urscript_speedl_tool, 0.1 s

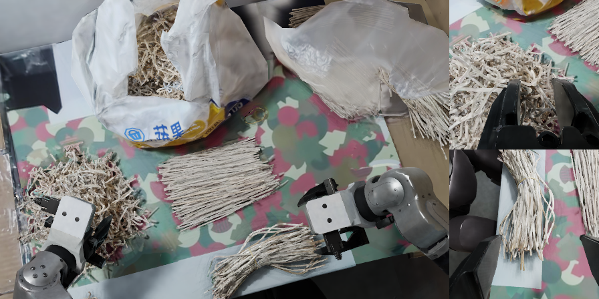R 131 883 120, -56 81 -17, -29 0 96, 69. L -193 900 138, 31 70 64, 91 -1 -42, 26. Camera 989, 0 97 26, 100 0 0

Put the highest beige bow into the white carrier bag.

speedl(in_tool([0.000, 0.000, 0.000, 0.00, 0.00, 0.00]), a=5) # right
rq_move(39) # right
speedl(in_tool([0.039, 0.003, -0.014, 0.11, 0.18, -0.04]), a=5) # left
rq_move(177) # left
